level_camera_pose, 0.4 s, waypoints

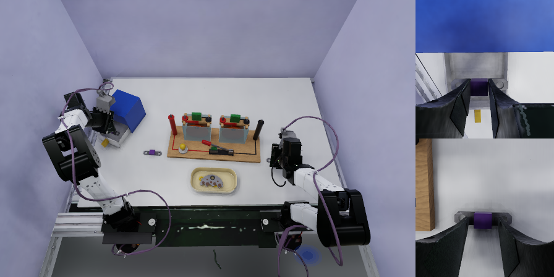R 312 919 433, 5 71 70, 100 0 -7, 40. L -429 864 562, 27 79 55, 91 -3 -41, 24. Camera 942, 0 86 50, 100 0 0
R578730358505571570600500493040 L393716391527579555591497459024

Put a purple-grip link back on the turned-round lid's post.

L392712392527576559591500459013
